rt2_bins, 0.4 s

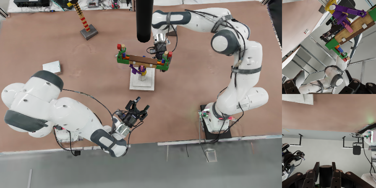R 270 -161 217, -97 -7 -25, 9 -99 -8, 28. L 51 -20 262, 74 -67 11, 42 58 70, 84. Camera -177 11 1164, 29 -1 -96, -6 -100 0

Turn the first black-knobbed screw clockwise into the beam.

0 128 128 128 128 128 129 254 128 128 128 128 128 128 0
